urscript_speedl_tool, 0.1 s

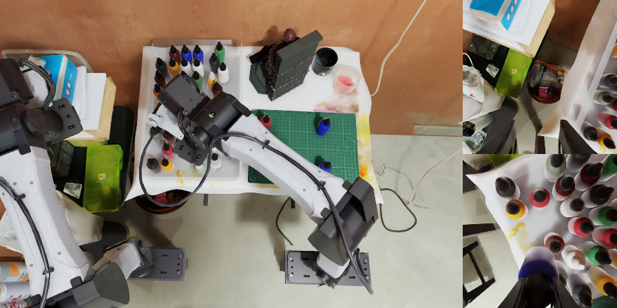R -96 710 253, -33 94 14, 41 1 91, 20. L -340 619 269, -19 88 44, 92 0 39, 31. Camera 897, 0 95 31, 100 0 0

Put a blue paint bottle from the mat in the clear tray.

speedl(in_tool([0.017, -0.014, 0.018, 0.02, -0.01, -0.06]), a=5) # right
rq_move(255) # right
speedl(in_tool([0.000, 0.000, 0.000, 0.00, 0.00, 0.00]), a=5) # left
rq_move(177) # left
